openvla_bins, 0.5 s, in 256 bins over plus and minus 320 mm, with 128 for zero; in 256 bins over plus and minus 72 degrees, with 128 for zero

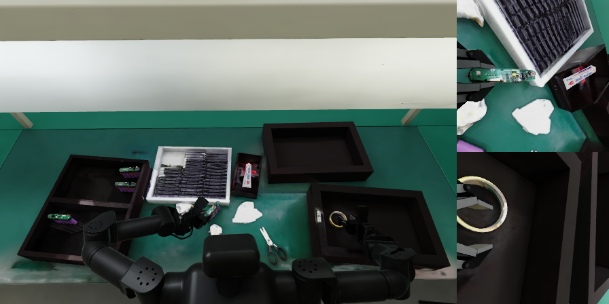R 612 347 1332, -6 -17 98, 100 -8 5, 56. L -111 323 1299, 42 4 91, 76 53 -38, 21. Camera 1337, 0 -57 -82

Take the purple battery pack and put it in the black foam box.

122 111 105 128 128 128 135 134 112 105 128 137 140 10
